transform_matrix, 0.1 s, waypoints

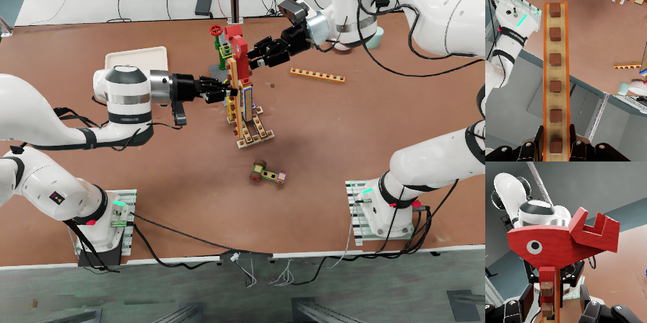R 305 -33 433, -33 93 -17, 87 23 -43, 58. L 248 21 382, 12 -95 -29, 87 25 -43, 32. Camera -257 11 1030, 39 -1 -92, -5 -100 -1
right matrix: 0.357 0.873 -0.332 0.305 0.289 0.235 0.928 -0.033 0.888 -0.427 -0.168 0.433; gripper: 0.058
left matrix: -0.482 0.867 0.124 0.248 0.199 0.247 -0.949 0.021 -0.853 -0.433 -0.291 0.382; gripper: 0.032

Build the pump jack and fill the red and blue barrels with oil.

right matrix: 0.364 0.865 -0.345 0.318 0.306 0.239 0.922 -0.059 0.880 -0.441 -0.178 0.449; gripper: 0.048
left matrix: -0.482 0.867 0.123 0.249 0.196 0.244 -0.950 0.021 -0.854 -0.434 -0.288 0.382; gripper: 0.000
